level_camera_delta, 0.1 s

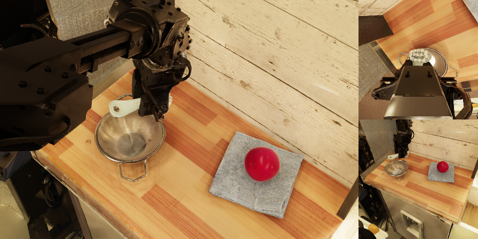R -47 532 430, -22 97 12, 35 19 -92, 18. Camera 610, 0 80 60, 100 0 0

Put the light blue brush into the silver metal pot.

R481511482498499503482
